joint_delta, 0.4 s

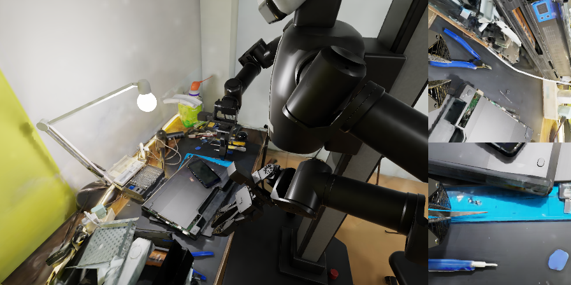R joints -54 -50 93 -117 -134 14 -63, 269 -102 27, 1 13 -99, -2 -99 -13, 9. L joints 66 23 -3 -149 31 23 50, 190 303 100, 63 35 -69, 36 -92 -14, 22. Camera 85 662 717, 23 -76 -61, -96 -29 0

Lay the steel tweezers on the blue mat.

R505505504510507500508491 L500500500500500500500501
